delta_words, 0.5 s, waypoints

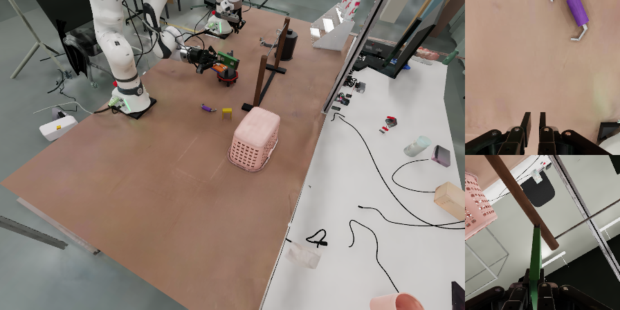R -33 613 1038, 86 -17 -48, 33 -53 78, 12. L 69 698 1556, 12 96 24, -90 0 44, 14. Camera 871, 5 81 58, 100 -6 0

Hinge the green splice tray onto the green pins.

R left 48 up 19 away 103 tipnear 23 ccw 13 tipleft 17 close 12 L right 0 close 1
